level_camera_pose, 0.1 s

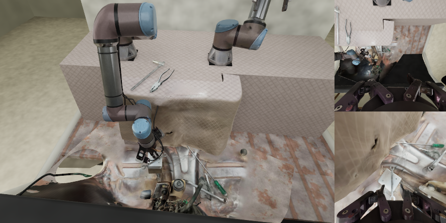R -80 921 598, 10 97 20, 56 11 -82, 49. L 348 221 707, -3 89 -46, 99 -3 -11, 87. Camera 1113, 0 70 71, 100 0 0
R480730400510597520556511418049 L587555427497589454599497489087

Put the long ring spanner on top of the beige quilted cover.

R479728399510598520556511418050 L587555427497589454599497489088
